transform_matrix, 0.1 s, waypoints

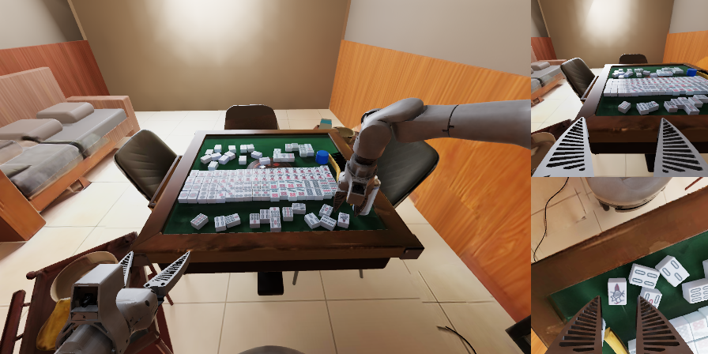R 592 -261 44, 16 -6 -98, 36 93 1, 57. L 342 269 141, 93 2 -37, 2 -100 -2, 119. Base. Camera 49 25 583, 81 0 -59, 0 -100 0
right matrix: -0.919 0.360 0.163 0.592 0.355 0.933 -0.055 -0.261 -0.172 0.007 -0.985 0.044; gripper: 0.057
left matrix: 0.370 0.016 0.929 0.342 -0.014 -1.000 0.023 0.269 0.929 -0.021 -0.370 0.141; gripper: 0.119
base: 0.000 0.000 0.000

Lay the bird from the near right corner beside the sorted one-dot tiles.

right matrix: -0.919 0.360 0.163 0.592 0.355 0.933 -0.055 -0.263 -0.172 0.007 -0.985 0.041
left gripper: 0.118
base: 0.000 0.000 0.001
